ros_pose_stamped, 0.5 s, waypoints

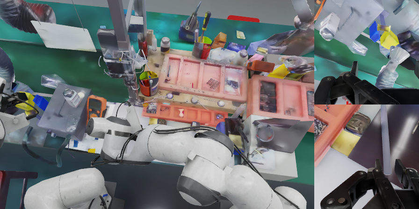R 327 139 36, 23 -61 -76, -88 -46 10, 27. L 244 600 424, 38 26 -89, -57 82 0, 87. Camera -12 38 1136, 42 6 -90, 15 -99 0
right_pose: {position: {x: 0.3271, y: 0.1395, z: 0.0364}, orientation: {x: 0.811, y: -0.471, z: 0.271, w: 0.219}}
right_gripper: {position: 0.0272}
left_pose: {position: {x: 0.2435, y: 0.6004, z: 0.4239}, orientation: {x: -0.289, y: 0.928, z: 0.070, w: 0.226}}
left_gripper: {position: 0.0871}

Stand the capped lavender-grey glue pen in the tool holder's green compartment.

right_pose: {position: {x: 0.3251, y: 0.1296, z: 0.0201}, orientation: {x: 0.816, y: -0.471, z: 0.266, w: 0.204}}
right_gripper: {position: 0.0275}
left_gripper: {position: 0.0872}
